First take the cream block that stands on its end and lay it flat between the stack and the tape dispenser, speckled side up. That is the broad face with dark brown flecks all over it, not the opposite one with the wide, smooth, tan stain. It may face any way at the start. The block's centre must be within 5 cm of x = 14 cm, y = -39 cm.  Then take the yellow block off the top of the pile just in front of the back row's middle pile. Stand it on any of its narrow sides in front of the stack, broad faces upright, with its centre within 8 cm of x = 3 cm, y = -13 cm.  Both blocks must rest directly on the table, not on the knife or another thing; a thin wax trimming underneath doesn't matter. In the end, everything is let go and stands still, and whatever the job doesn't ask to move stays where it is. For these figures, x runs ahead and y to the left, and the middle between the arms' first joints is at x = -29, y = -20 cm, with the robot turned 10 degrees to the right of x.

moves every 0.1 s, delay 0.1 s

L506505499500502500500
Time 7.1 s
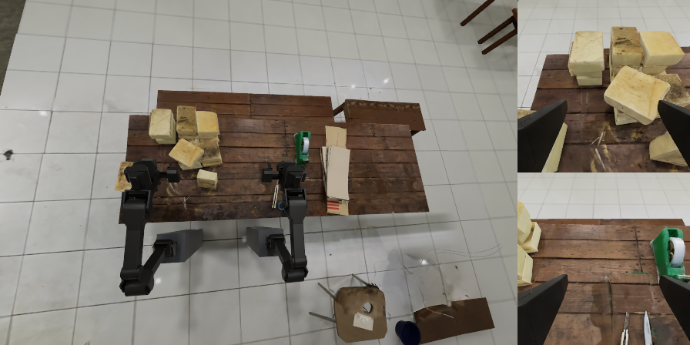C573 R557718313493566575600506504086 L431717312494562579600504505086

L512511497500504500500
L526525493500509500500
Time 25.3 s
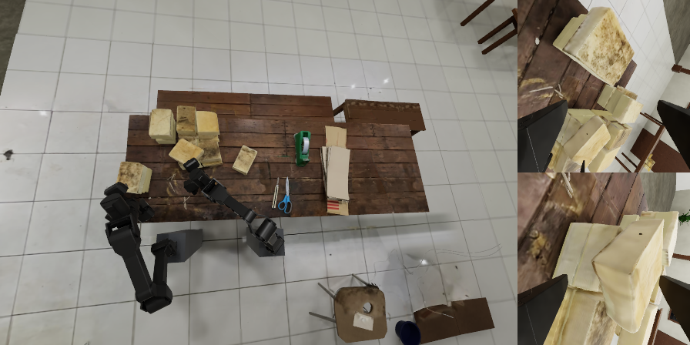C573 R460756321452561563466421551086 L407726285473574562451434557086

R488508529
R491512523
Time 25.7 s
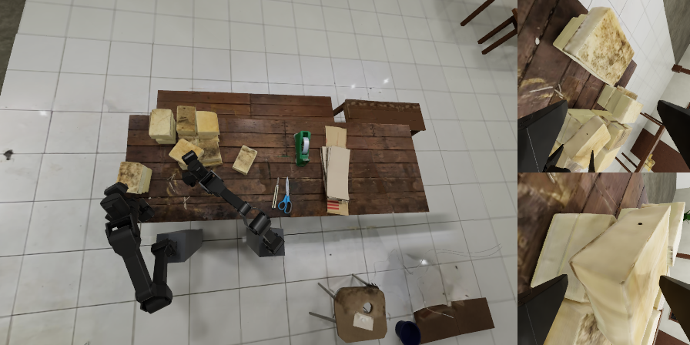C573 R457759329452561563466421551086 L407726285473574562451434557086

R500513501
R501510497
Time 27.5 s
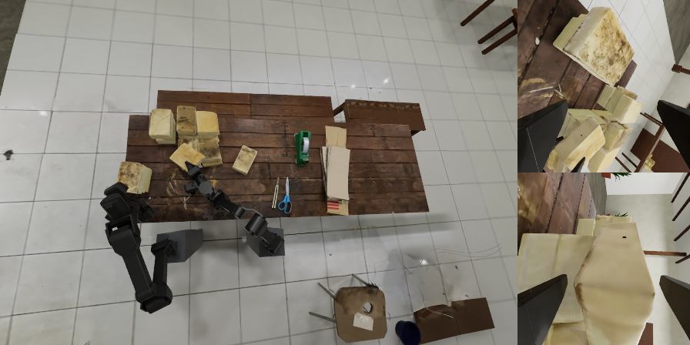C573 R454758323439514578495401514087 L407726285473574562451434557086

R499499501506500505500
hold
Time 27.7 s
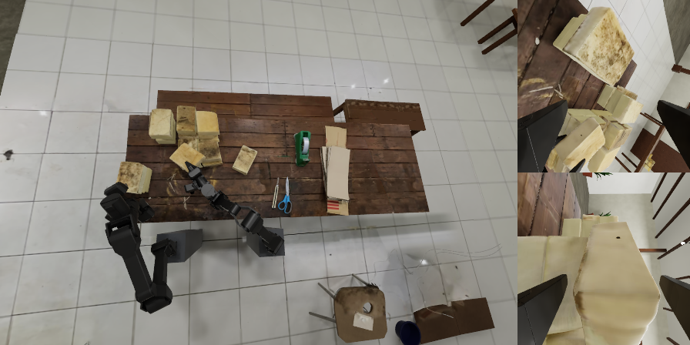C573 R453757324438504579502400506087 L407726285473574562451434557086

hold
hold
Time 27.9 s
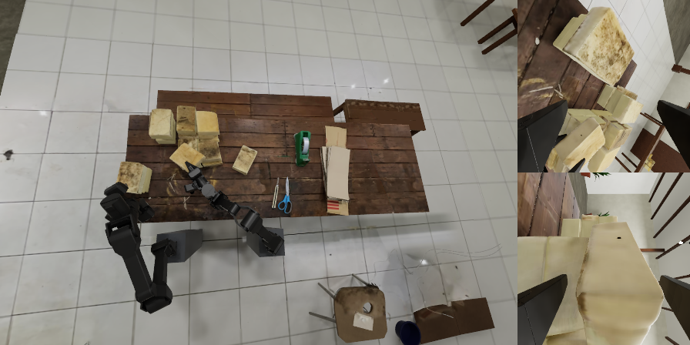C573 R453757324438503579503400506087 L407726285473574562451434557086

hold
hold
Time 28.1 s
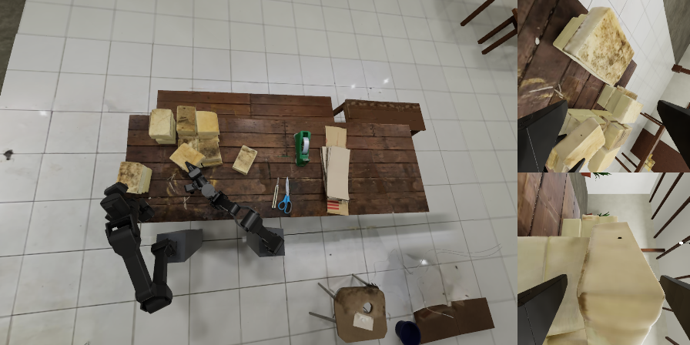C573 R453757324438503579502400506087 L407726285473574562451434557086

hold
R500500500500500500460
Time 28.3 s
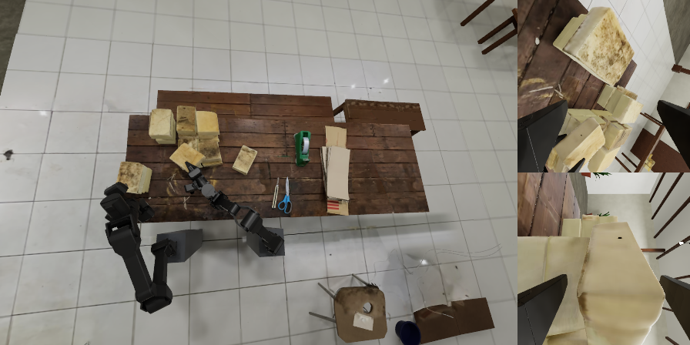C573 R453757324438503579502400506087 L407726285473574562451434557086

R500500500500500500460
R499499500500500500460
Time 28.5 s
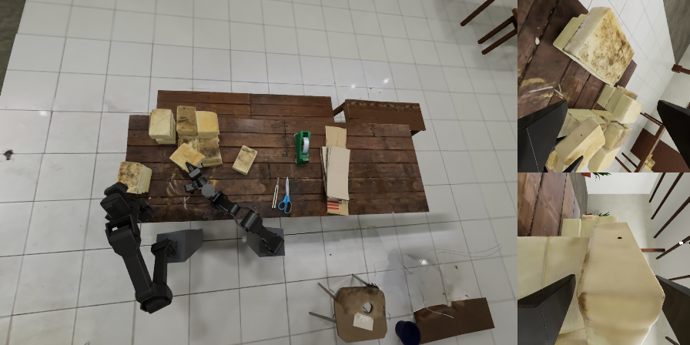C573 R453757324438503579502400506060 L407726285473574562451434557086

R500500500500500500470
R500499500500500500475
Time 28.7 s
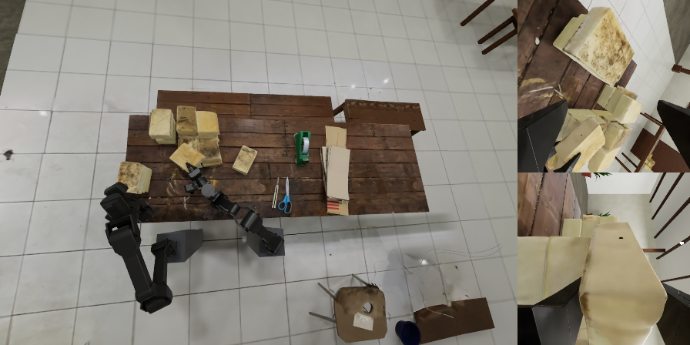C573 R453758324438503579502400506045 L407726285473574562451434557086

R500500500500500500476
R500499500501500500476
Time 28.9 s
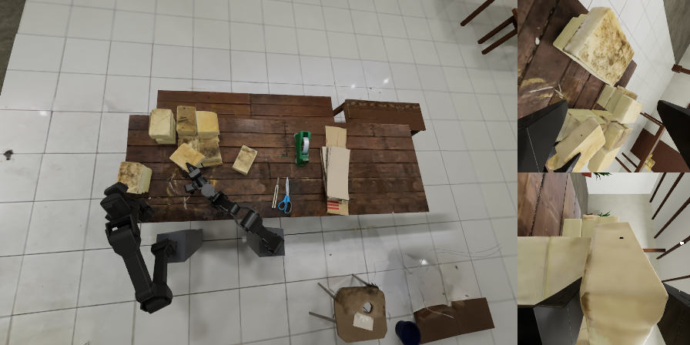C573 R453758324438503579502400506044 L407726285473574562451434557086

hold
hold
hold
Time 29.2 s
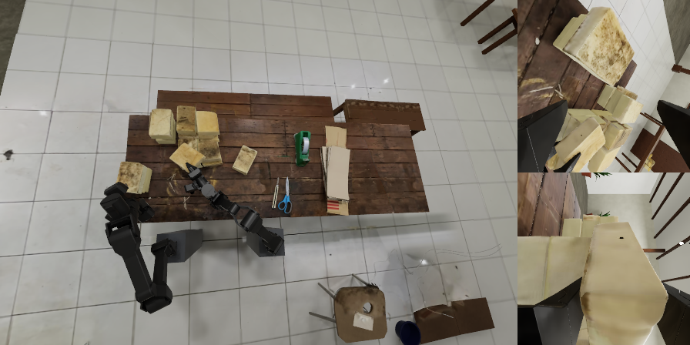C573 R453758324438503579502400506044 L407726285473574562451434557086

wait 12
R500496499
R501490498501500501490
R503482493500499502490
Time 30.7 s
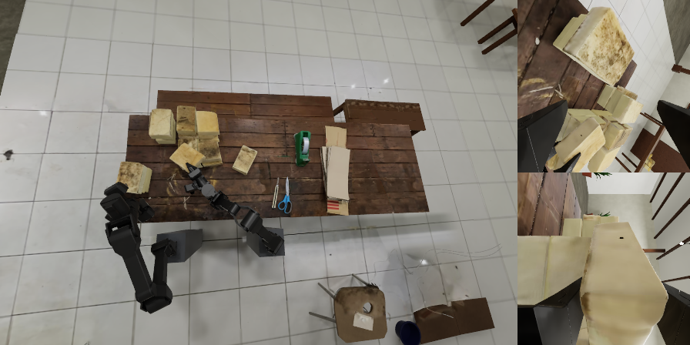C573 R453758324438504579501400506044 L407726285473574562451434557086

R505475489
R508469483492497509490
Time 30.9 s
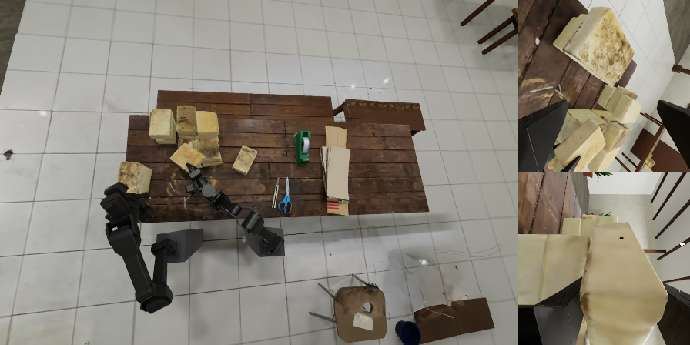C573 R454755323438504578501400506044 L407726285473574562451434557086

R510469479484495515490
R511476479479494518490
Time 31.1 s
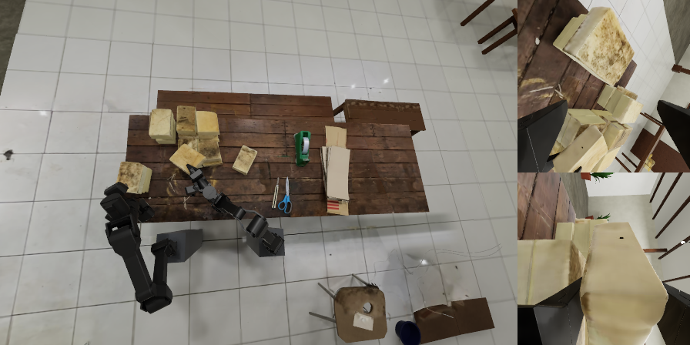C573 R456749319437505577507401513044 L407726285473574562451434557086

R510482481478494517490
R510487481477495517490
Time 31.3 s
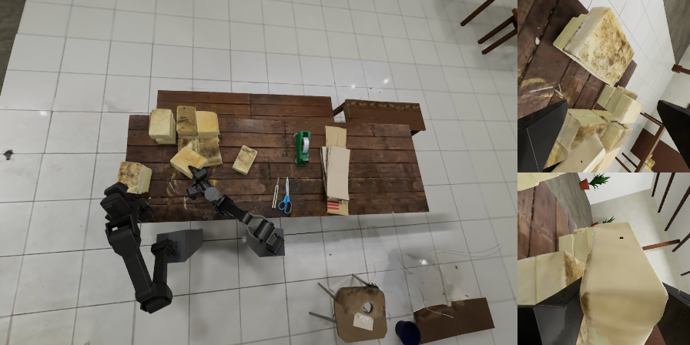C573 R458746314433509574518406528044 L407726285473574562451434557086

R510489479477496518490
R511494479477497517490
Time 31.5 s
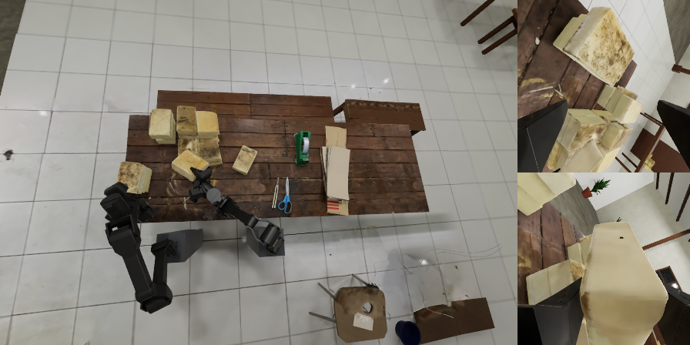C573 R459744310430514571528414544044 L407726285473574562451434557086

R511497478477497516490
R511503480476497516490
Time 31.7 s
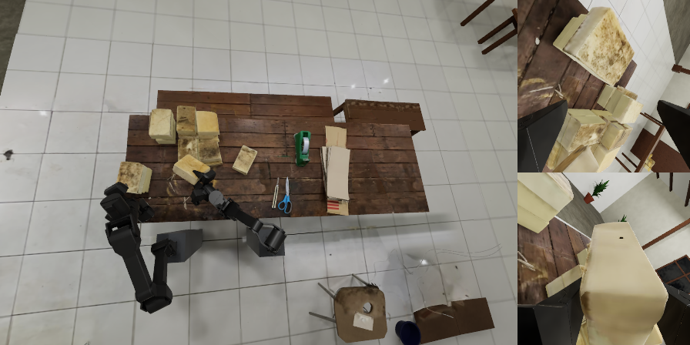C573 R461744305428517568536426557044 L407726285473574562451434557086

R511508481476498516490
R509513485476499516490
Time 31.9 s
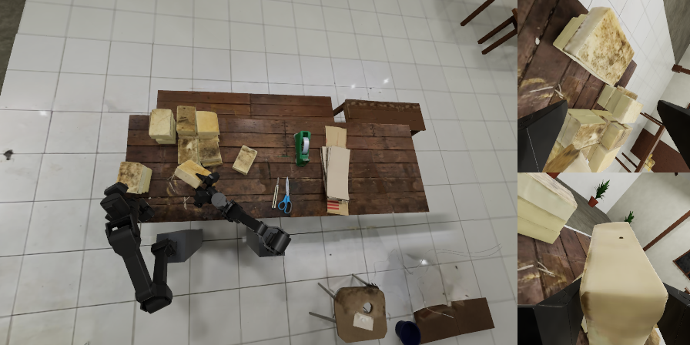C573 R463745300426521564543441569044 L407726285473574562451434557086

R507517487475500515490
R505519490475501515490
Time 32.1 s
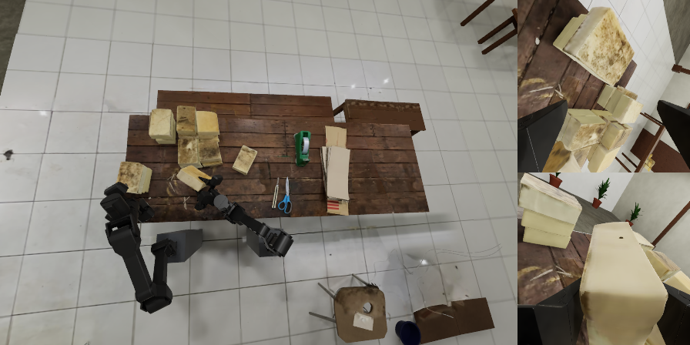C573 R465749297424524560548459577044 L407726285473574562451434557086

R505520492475501514490
R503526495476502514490
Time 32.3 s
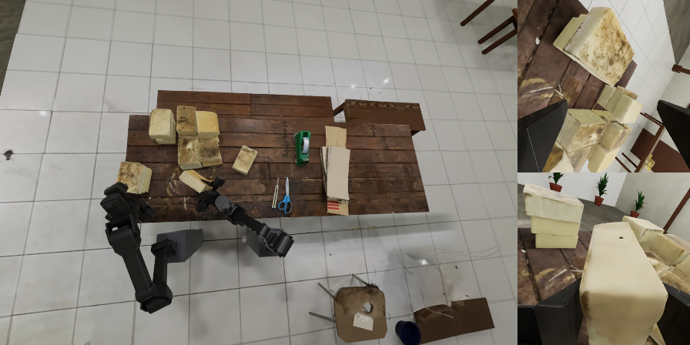C573 R466753294423527557553477582044 L407726285473574562451434557086

R502532495477502513490
R501530497487502508490
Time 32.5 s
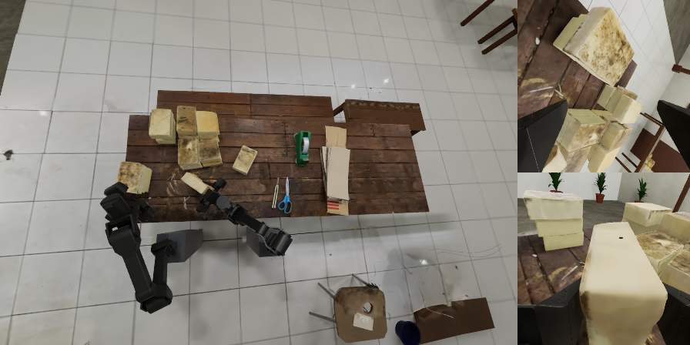C573 R467758292421530554556496583044 L407726285473574562451434557086

R500526499495501503490
R499517500
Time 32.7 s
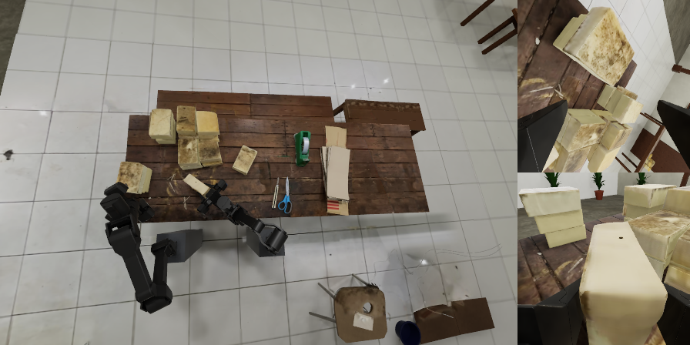C573 R467765291421531553557506582044 L407726285473574562451434557086

R499512500
R499505500
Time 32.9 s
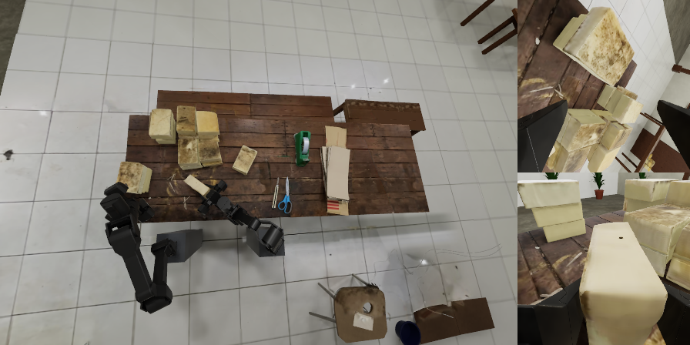C573 R467768291421531553557506582044 L407726285473574562451434557086

R499502500
hold
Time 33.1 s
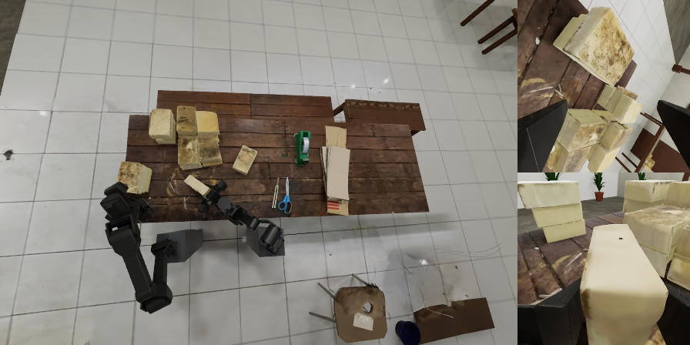C573 R467768291421529553557506582044 L407726285473574562451434557086

hold
hold
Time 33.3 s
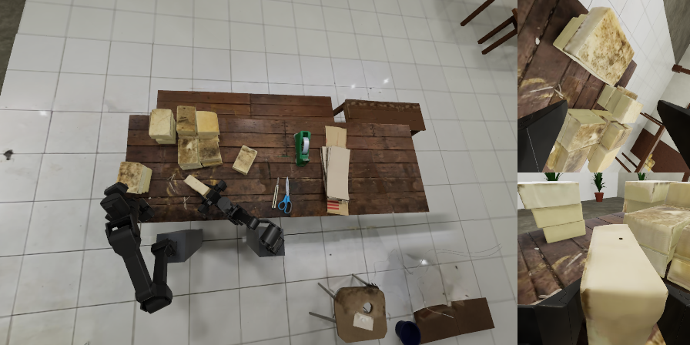C573 R467768291421529553557506582044 L407726285473574562451434557086

hold
R500501500500500499540
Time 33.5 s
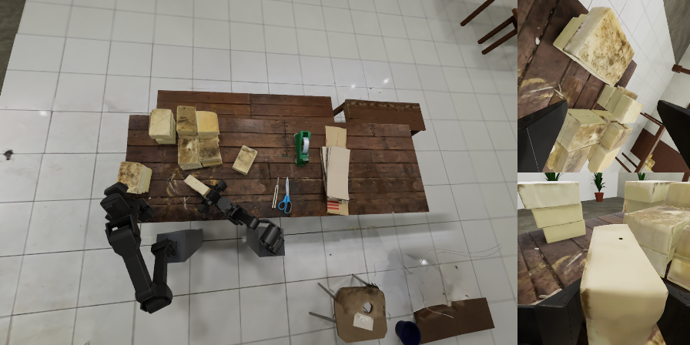C573 R467768291421529553557506582044 L407726285473574562451434557086

R500501500500500499540
R500500500500500500537
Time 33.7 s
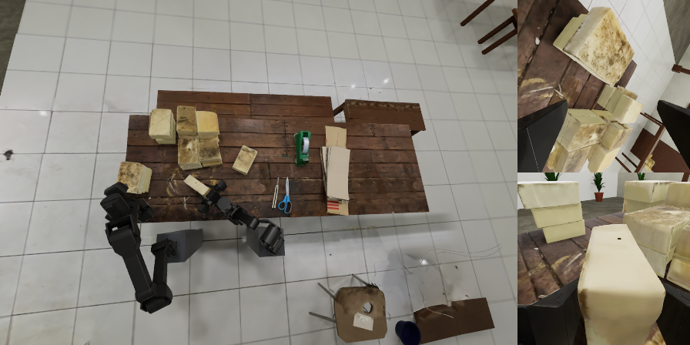C573 R467768291421529553557505582059 L407726285473574562451434557086

R500500500500500500515
hold
